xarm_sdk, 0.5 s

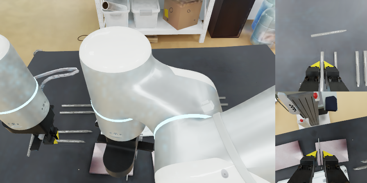R 396 57 76, -2 2 -100, 20 98 1, 13. L 465 284 48, 5 1 -100, 100 -5 5, 8. Camera 182 24 592, 66 0 -75, -1 -100 -1
right.set_servo_cartesian([395.5, 57.1, 75.7, 179.2, -1.1, 168.7])
right.set_gripper_position(132)
left.set_servo_cartesian([465.0, 283.5, 48.4, 177.4, -0.6, 87.4])
left.set_gripper_position(76)

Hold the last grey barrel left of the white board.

right.set_servo_cartesian([386.1, 58.1, 53.9, 180.0, -0.3, 175.1])
right.set_gripper_position(135)
left.set_servo_cartesian([464.6, 294.8, 14.0, 179.8, 0.0, 89.9])
left.set_gripper_position(0)
